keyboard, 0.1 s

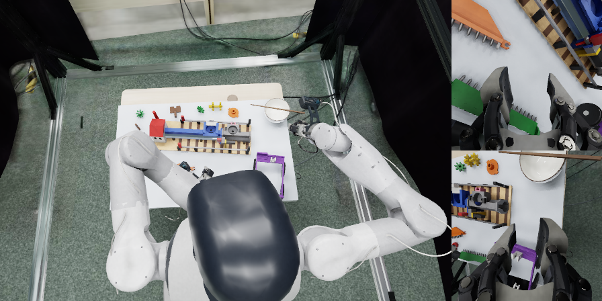R 263 1031 465, -33 78 54, 93 36 4, 27. L -94 1148 315, -13 72 69, 69 -43 58, 47. Camera 1235, 0 94 34, 100 0 0

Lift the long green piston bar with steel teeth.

L> a5 f2 s9 k2 q4 l2
